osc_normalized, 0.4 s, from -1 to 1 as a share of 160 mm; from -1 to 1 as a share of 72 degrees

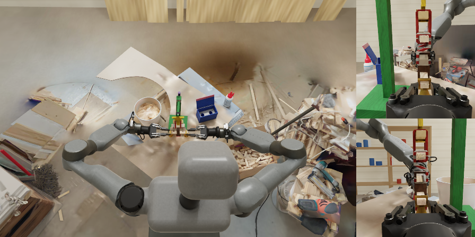R 432 -16 86, 3 100 -8, 100 -3 1, 27. L 435 96 86, -2 -98 -17, -100 2 -2, 27. Camera -119 35 1295, 47 0 -88, 0 -100 -1

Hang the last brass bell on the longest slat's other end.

[0.001, 0.008, -0.003, -0.003, 0.000, 0.005, 0.16, -0.003, -0.004, -0.004, 0.004, -0.002, 0.001, 0.17]
